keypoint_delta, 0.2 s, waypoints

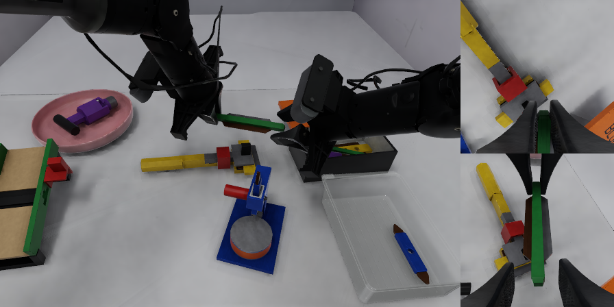R 84 300 392, -65 55 52, 32 -42 85, 35. L -31 315 446, 25 90 35, 33 -42 84, 10. Camera 427, 0 67 74, 100 0 0

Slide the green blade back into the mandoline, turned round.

R497502502499501498502497505 L500500500497504492503496508
